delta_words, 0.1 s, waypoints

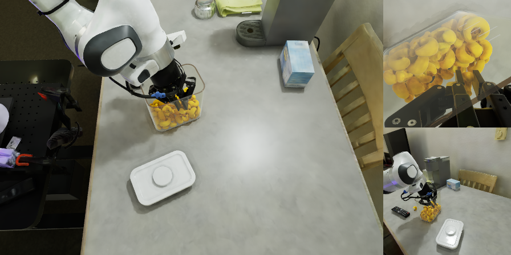R -27 620 387, 32 94 -14, 95 -32 -1, 18. Camera 691, 0 89 45, 100 0 0

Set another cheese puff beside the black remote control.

R left 7 up 27 away 2 tipleft 1
